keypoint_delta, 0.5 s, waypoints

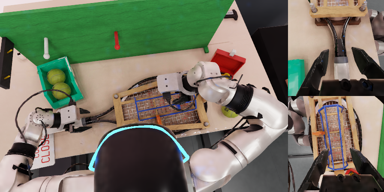R 96 558 190, -33 94 1, -9 -4 100, 53. L -207 651 120, 73 67 14, 19 -1 -98, 53. Camera 692, 0 95 31, 100 0 0

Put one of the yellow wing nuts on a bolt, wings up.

R632532498451485581520486536 L551452480515478590497409579
